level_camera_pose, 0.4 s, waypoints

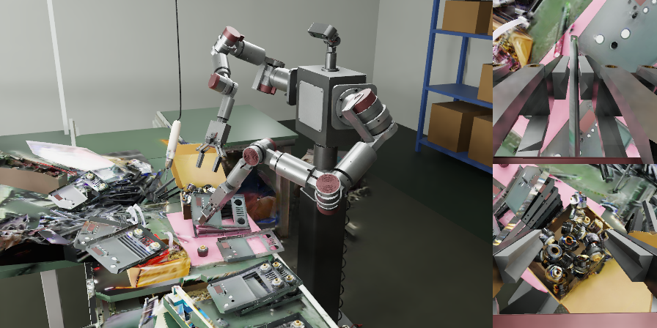R -164 704 1863, -30 86 -42, -81 0 58, 73. L -148 784 1574, -48 81 35, 57 -1 82, 10. Camera 880, 0 34 94, 100 0 0
R459676716470586458419500558073 L463696644452581535557499582010

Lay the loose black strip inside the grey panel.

R447685706474584453414503551046 L482702641455581539558494581000
